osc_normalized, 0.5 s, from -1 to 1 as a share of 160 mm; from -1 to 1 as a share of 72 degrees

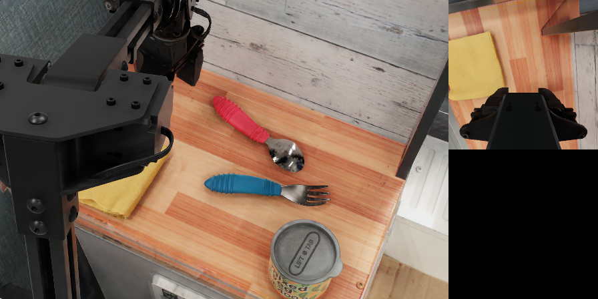R 341 121 72, -1 5 -100, 99 -16 -2, 39. Camera -7 -125 609, 48 25 -84, 46 -89 0

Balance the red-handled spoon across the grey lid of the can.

[0.160, -0.369, -0.205, -0.029, 0.009, -0.106, -0.56]
